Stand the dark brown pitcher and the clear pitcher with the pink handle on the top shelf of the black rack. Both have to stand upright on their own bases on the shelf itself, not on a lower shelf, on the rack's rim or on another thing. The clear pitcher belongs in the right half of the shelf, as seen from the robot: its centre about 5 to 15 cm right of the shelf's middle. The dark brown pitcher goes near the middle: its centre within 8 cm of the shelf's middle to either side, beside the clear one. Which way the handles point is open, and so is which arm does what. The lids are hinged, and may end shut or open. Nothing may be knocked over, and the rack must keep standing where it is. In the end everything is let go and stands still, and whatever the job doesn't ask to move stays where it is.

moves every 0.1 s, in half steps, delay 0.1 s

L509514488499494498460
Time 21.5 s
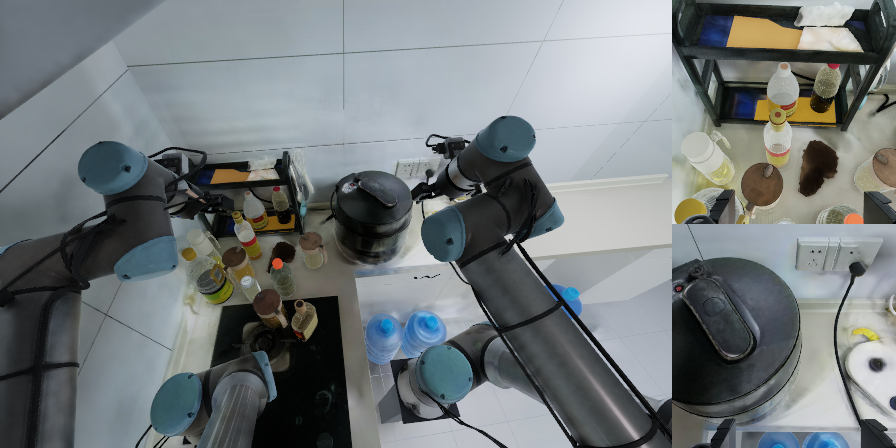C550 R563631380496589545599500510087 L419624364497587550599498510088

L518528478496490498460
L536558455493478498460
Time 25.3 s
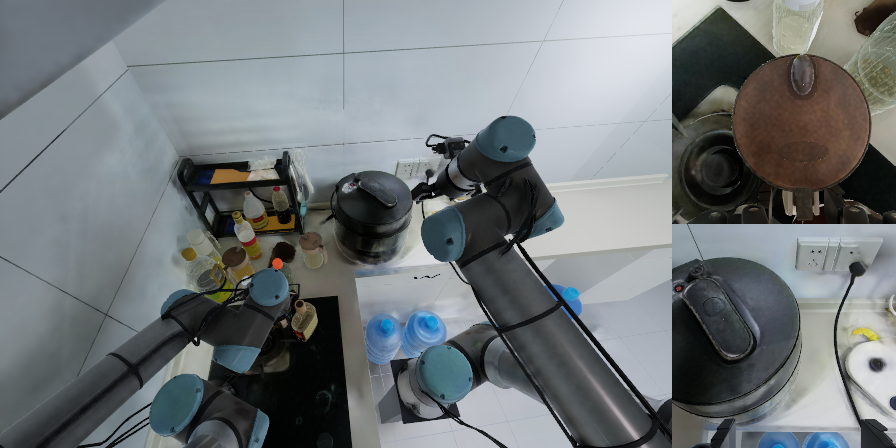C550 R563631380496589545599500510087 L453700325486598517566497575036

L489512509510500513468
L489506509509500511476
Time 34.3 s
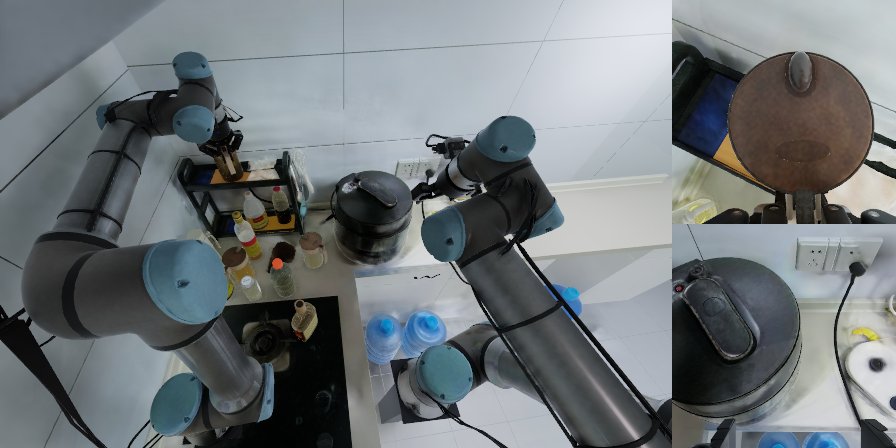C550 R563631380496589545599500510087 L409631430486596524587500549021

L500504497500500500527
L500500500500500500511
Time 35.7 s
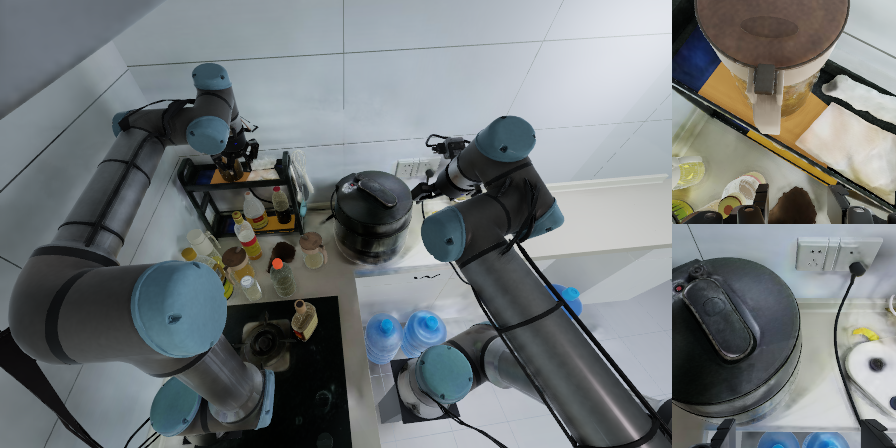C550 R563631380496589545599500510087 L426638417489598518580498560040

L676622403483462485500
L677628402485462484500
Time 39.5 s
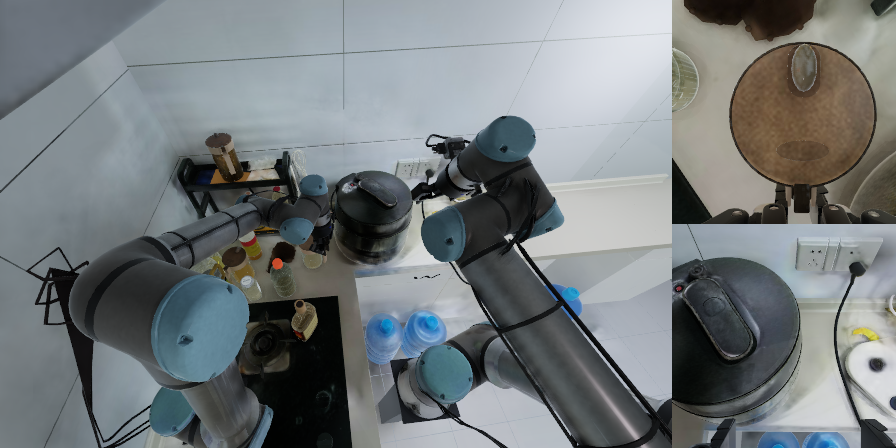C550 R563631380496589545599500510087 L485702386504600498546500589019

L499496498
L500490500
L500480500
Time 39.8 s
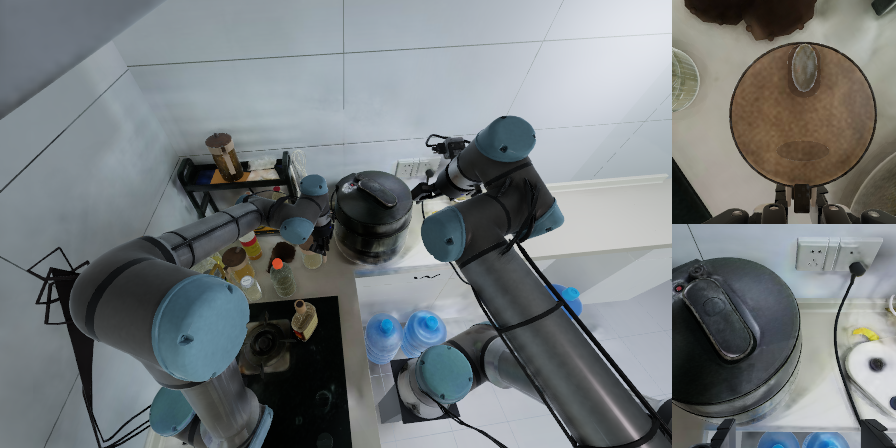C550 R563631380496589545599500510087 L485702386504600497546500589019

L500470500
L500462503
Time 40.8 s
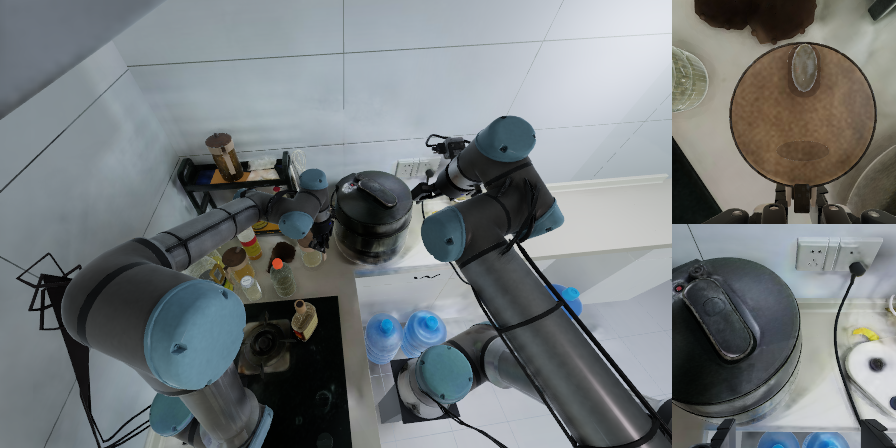C550 R563631380496589545599500510087 L485697385504600497546501589019

L500494503
hold
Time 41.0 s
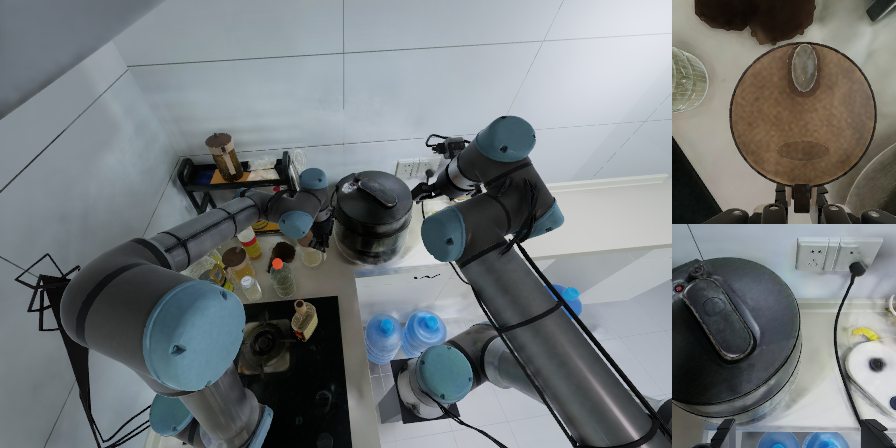C550 R563631380496589545599500510087 L485696385504600497546501589019

hold
hold
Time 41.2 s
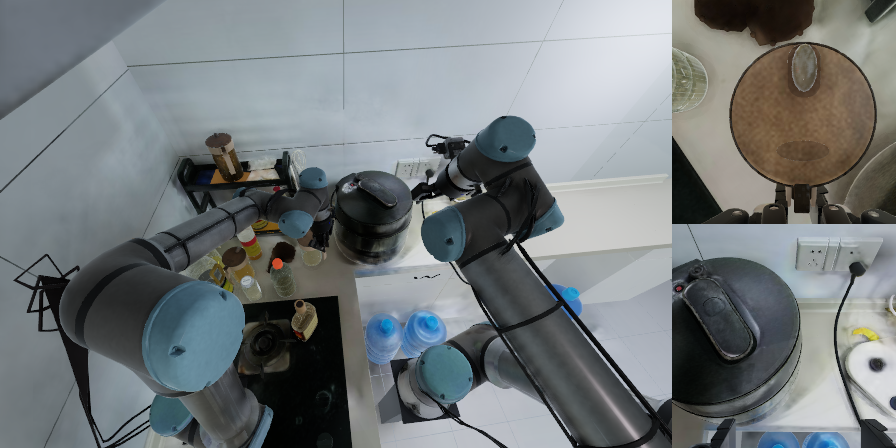C550 R563631380496589545599500510087 L485696386504600497546501589019

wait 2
L496482501500502500490
L488462501
L472420507500508500490
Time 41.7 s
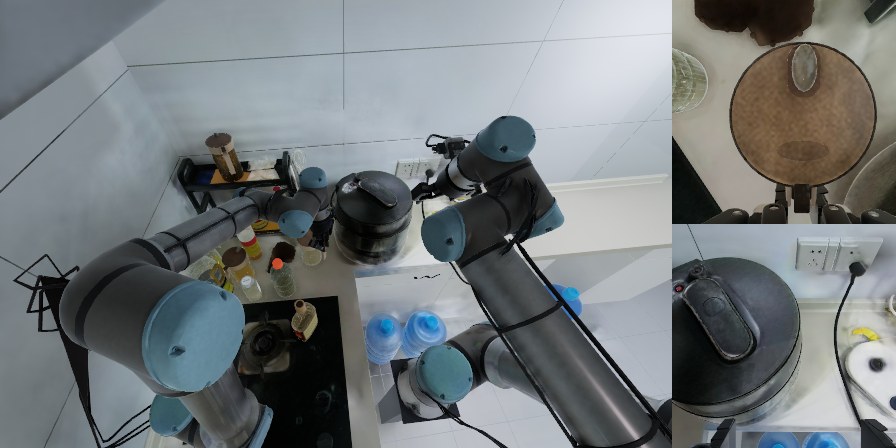C550 R563631380496589545599500510087 L485695386504600497546501589019

L457386513500512500490
L441350518500516500490
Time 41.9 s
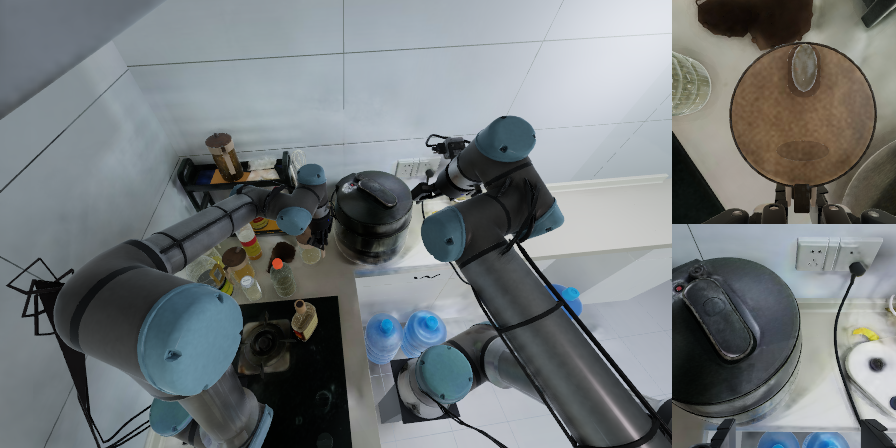C550 R563631380496589545599500510087 L483690386504600497547501588019

L428326521500520500490
L420310522500522500490
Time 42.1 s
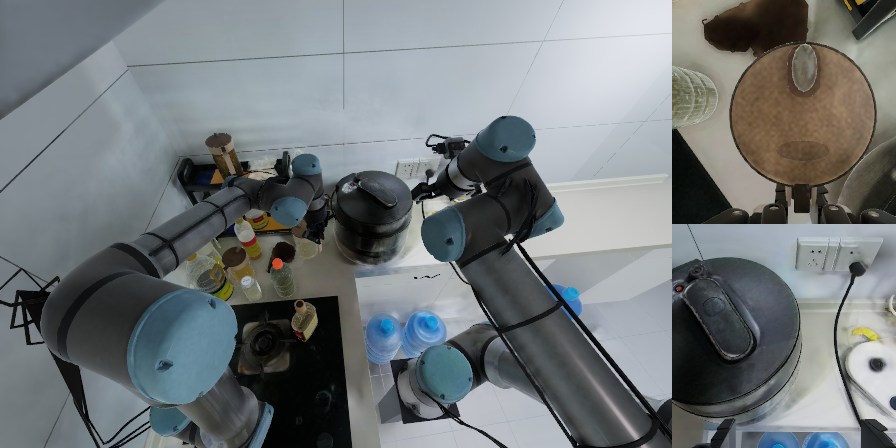C550 R563631380496589545599500510087 L480681388504600497550501586019

L415302521500524500490
L406298523502524499490
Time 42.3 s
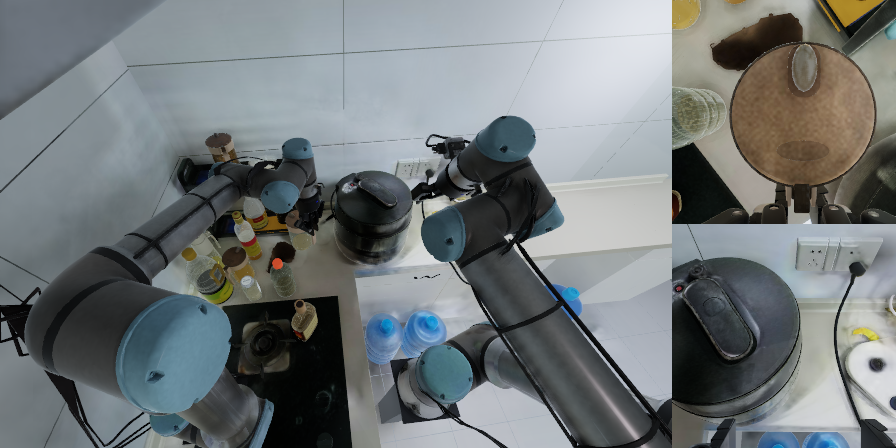C550 R563631380496589545599500510087 L475669389504600497554501584019

L400296525502524499490
L391300529502522499490
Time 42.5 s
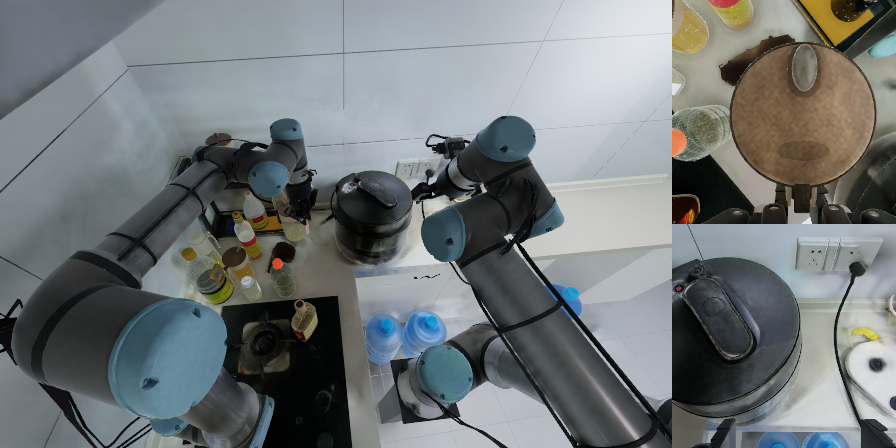C550 R563631380496589545599500510087 L471660390504600497558500582019

L386306533500520500490
L381314542500520500490
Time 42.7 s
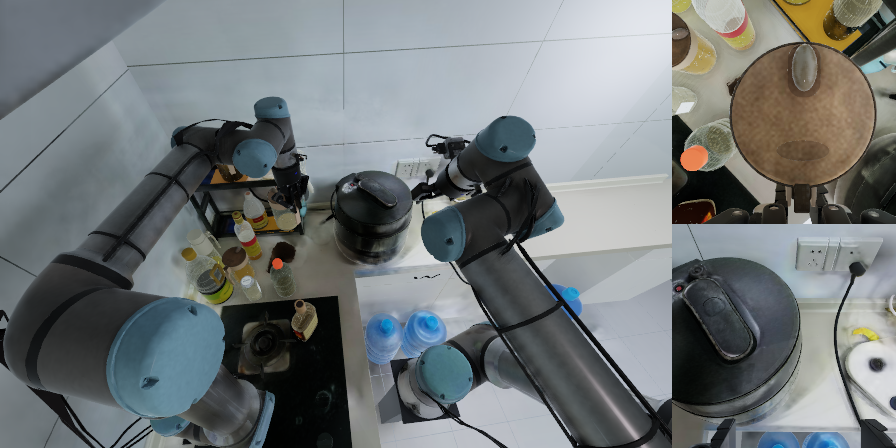C550 R563631380496589545599500510087 L464648392504600497561500579019

L378322552500520500490
L385340574500524500490
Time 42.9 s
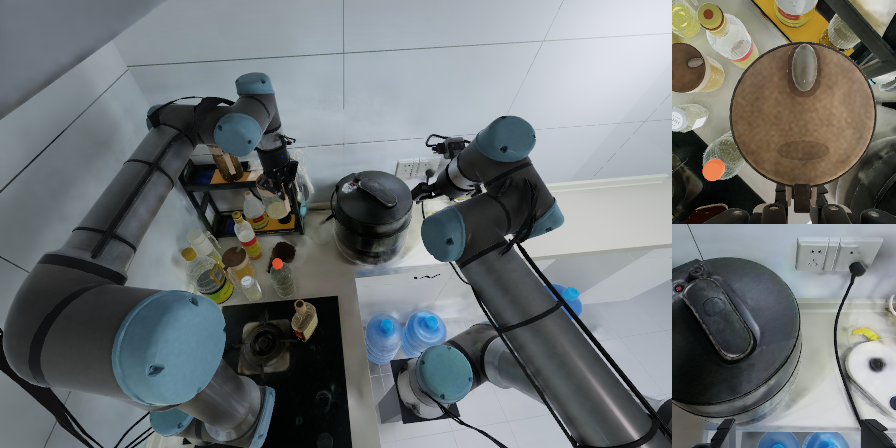C550 R563631380496589545599500510087 L457636395504600497564500576019

L392354592500530500490
L418384620500540500490
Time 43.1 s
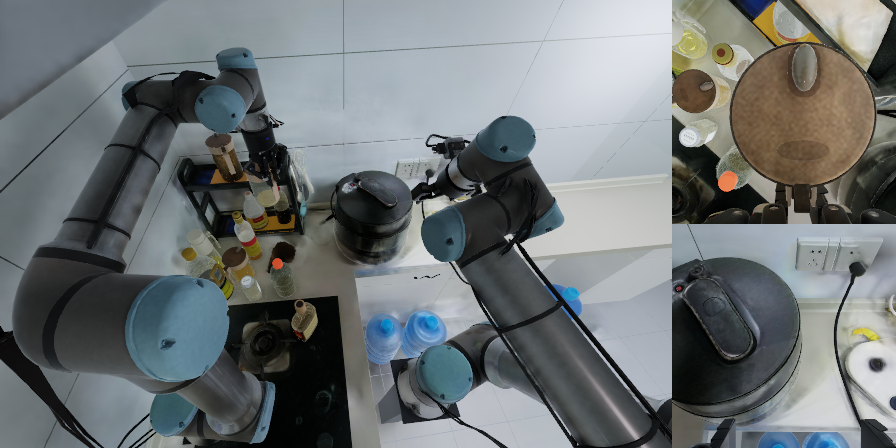C550 R563631380496589545599500510087 L449623400504600497569500572019

L440412644500548500490
L465446647500546500490
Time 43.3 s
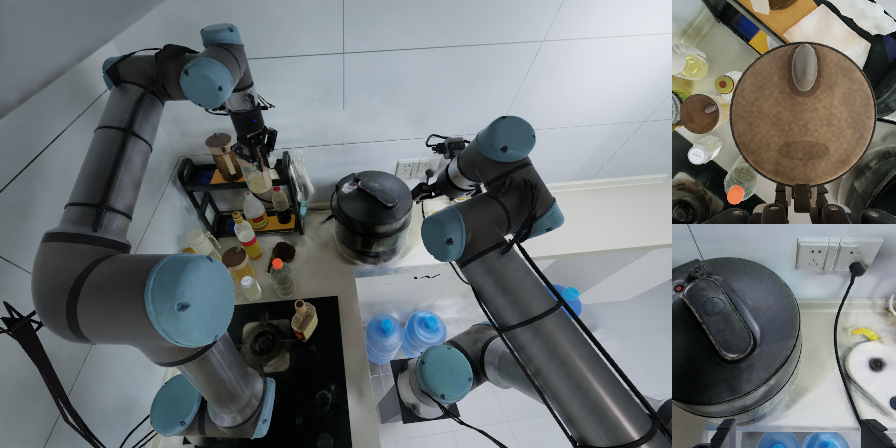C550 R563631380496589545599500510087 L445618406503600497573500568019

L484474645500544500490
L494494622499532498490
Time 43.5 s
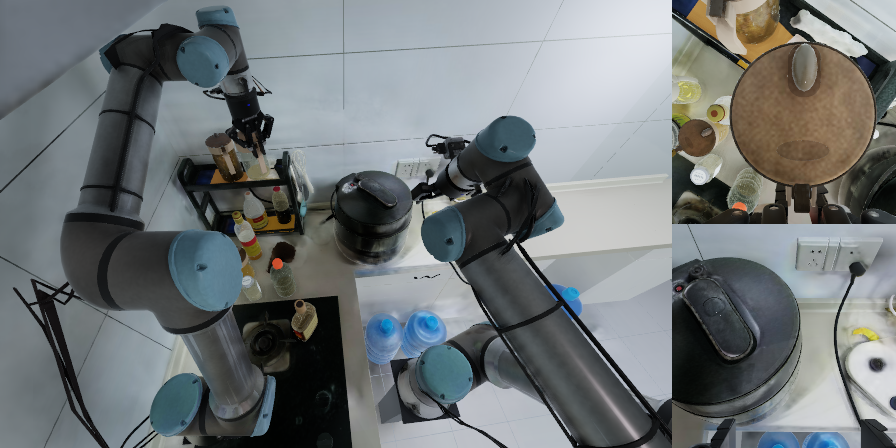C550 R563631380496589545599500510087 L442613415503600497580500560019

L499506600499524498490
L500508568499514498490
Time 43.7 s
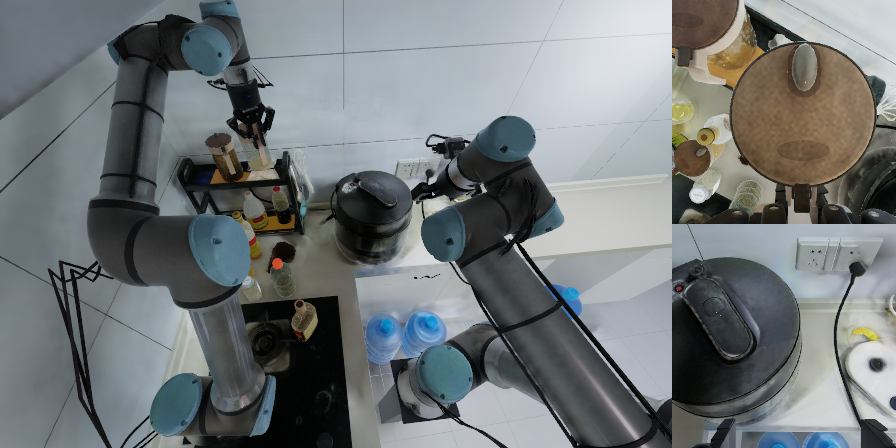C550 R563631380496589545599500510087 L441613424503600496585499553019

L500508543500508500490
L500506523
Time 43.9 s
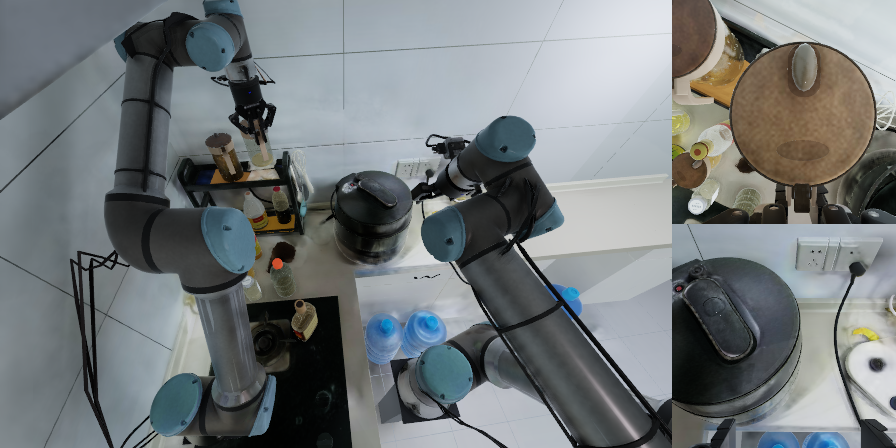C550 R563631380496589545599500510087 L441613428503600496586499551019

L501506512
L501504504
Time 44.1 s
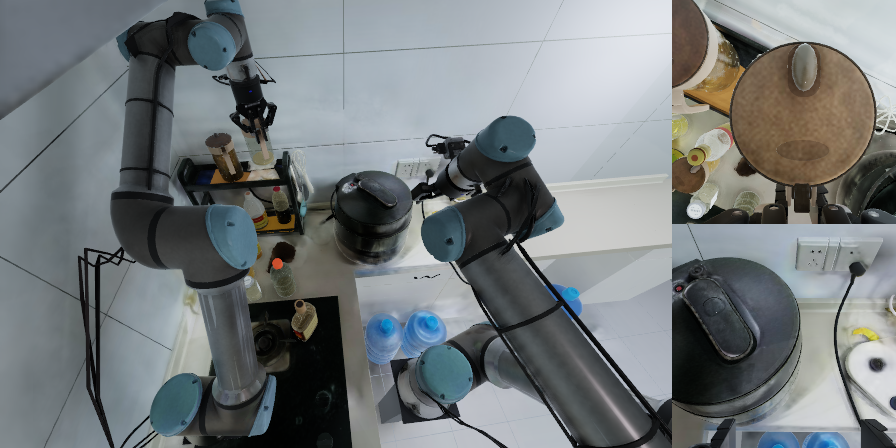C550 R563631380496589545599500510087 L441613429503600496586499550019

L502504503
L501504502
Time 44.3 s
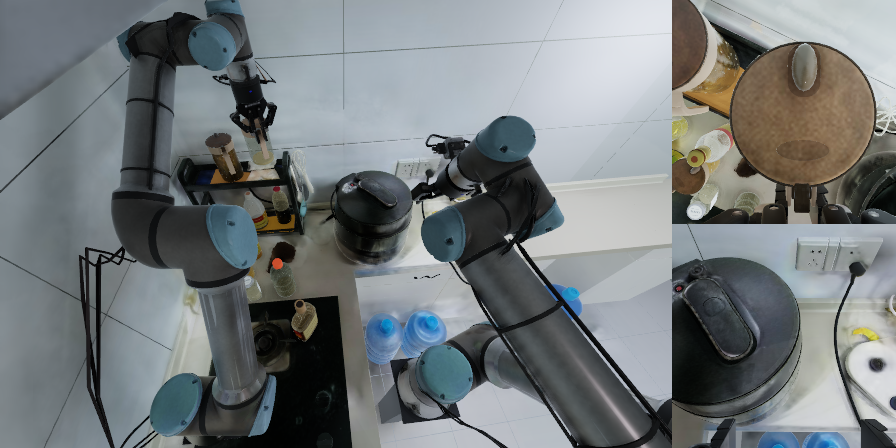C550 R563631380496589545599500510087 L441613429503600496587499550019

hold
hold
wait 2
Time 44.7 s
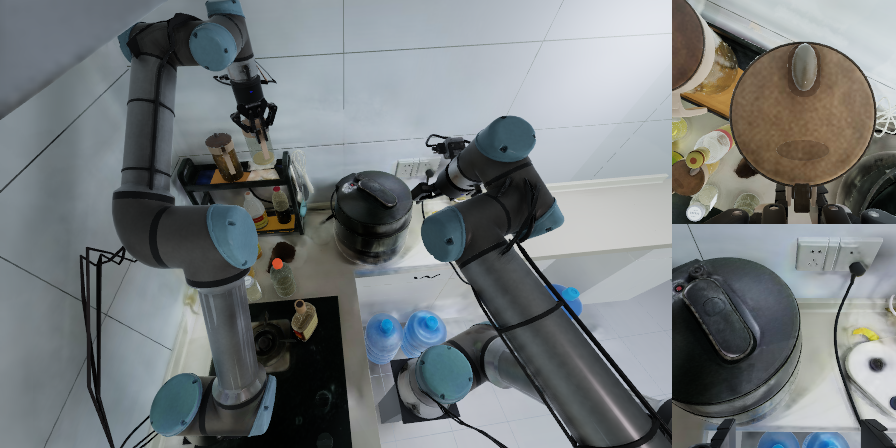C550 R563631380496589545599500510087 L441614430503600496587499550019

hold
hold
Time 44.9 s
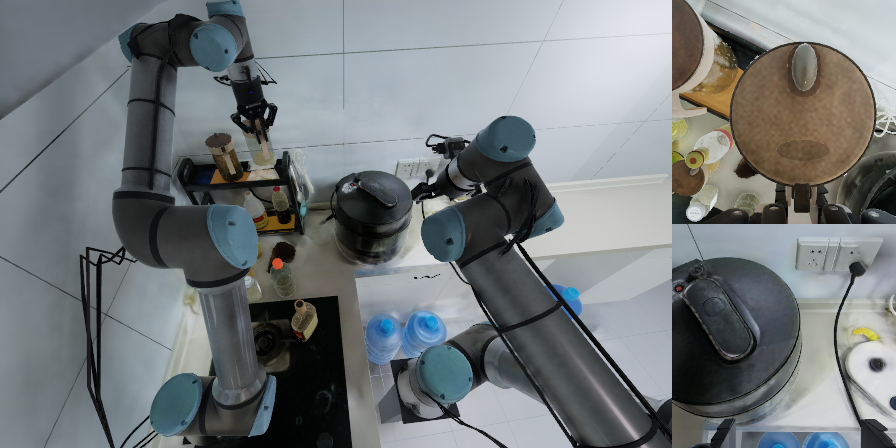C550 R563631380496589545599500510087 L441614430503600496587500550019

L502496499
L500496500
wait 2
